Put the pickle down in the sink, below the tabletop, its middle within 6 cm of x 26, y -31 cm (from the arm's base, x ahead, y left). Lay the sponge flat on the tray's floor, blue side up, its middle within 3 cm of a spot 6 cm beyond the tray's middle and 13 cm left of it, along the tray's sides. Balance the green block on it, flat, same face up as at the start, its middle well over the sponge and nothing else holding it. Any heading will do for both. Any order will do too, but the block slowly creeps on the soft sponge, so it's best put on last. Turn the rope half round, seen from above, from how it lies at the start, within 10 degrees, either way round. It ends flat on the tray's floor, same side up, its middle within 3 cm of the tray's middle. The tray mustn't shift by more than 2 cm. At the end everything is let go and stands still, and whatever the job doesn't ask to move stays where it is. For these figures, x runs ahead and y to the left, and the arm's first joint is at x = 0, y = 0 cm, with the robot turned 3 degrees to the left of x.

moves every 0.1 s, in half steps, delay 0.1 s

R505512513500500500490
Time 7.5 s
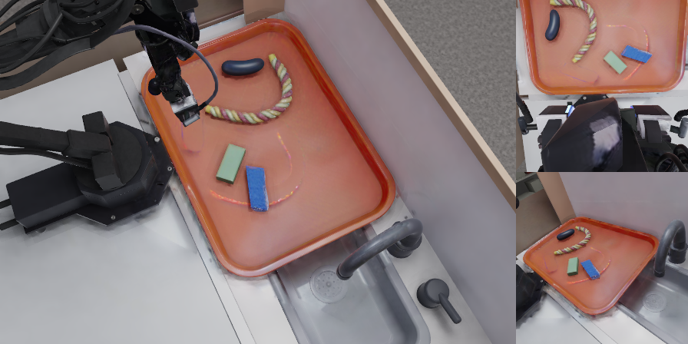C568 R475646340511599504459501591056

R510524524501502502491
R515538535501500502495
R520548542499502503500
R519552546496502506500
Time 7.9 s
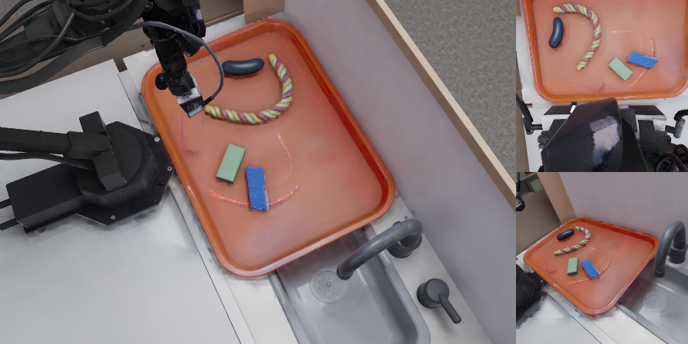C568 R477650345512599505462500592047

R519552546496500506500
R519552546498502505500
R518552544498506505500
R518552544496506506500
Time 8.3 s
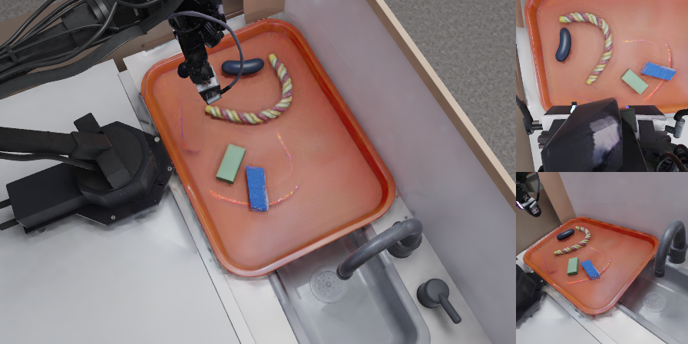C568 R482660354511599505465499594047

R518552544497508508500
R519552546497508508500
R518554544495510509500
R518552544497512508500
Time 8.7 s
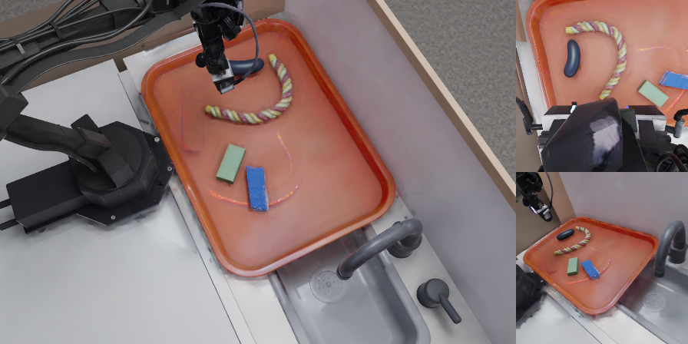C568 R486669364508600503471499596047

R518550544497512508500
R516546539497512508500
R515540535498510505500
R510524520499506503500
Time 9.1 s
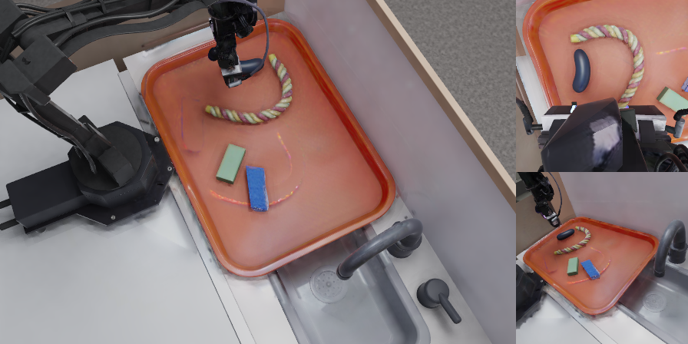C568 R490679372504600500479501598047

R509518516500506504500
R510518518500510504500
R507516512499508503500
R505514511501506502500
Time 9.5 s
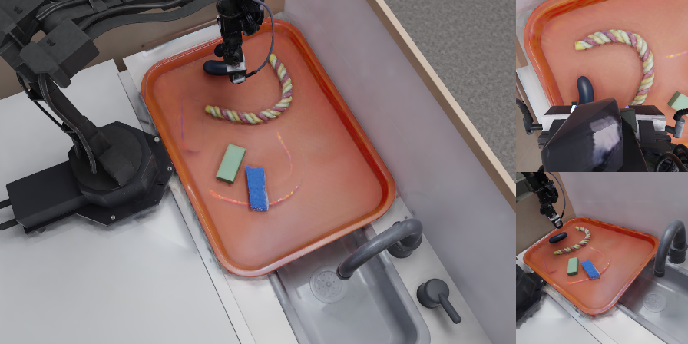C568 R491682375503600499483502599047

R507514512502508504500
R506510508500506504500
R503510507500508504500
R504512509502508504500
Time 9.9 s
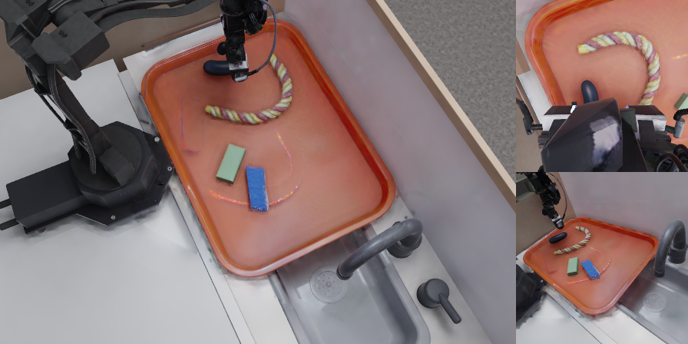C568 R492684377502600499486502599047

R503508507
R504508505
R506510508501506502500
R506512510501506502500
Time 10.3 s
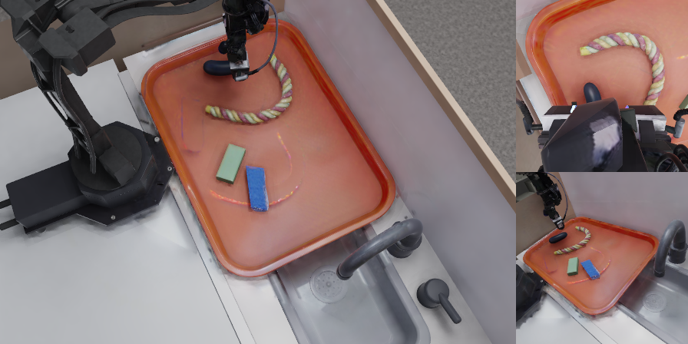C568 R493685378501600499488501599047

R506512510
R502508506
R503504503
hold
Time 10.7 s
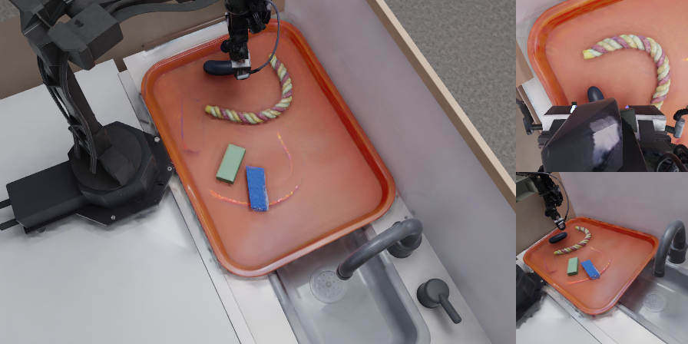C568 R493687380501600499488501599047

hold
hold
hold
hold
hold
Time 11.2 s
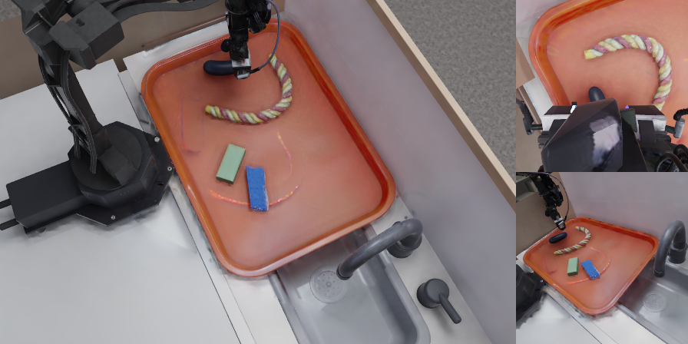C568 R493687380500600499489501599047

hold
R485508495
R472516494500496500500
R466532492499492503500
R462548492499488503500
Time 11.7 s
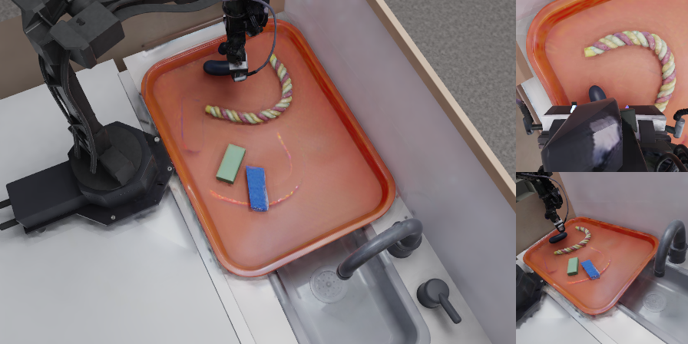C568 R492690380501600500489500599047

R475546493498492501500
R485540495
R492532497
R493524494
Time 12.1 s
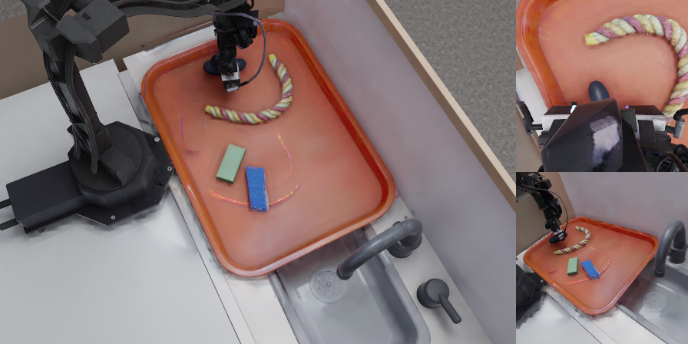C568 R488697380502600501486499599047

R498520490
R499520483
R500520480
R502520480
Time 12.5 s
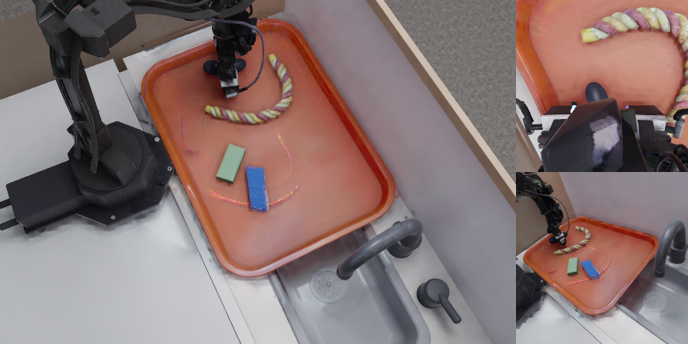C568 R488701380501600501485499599047

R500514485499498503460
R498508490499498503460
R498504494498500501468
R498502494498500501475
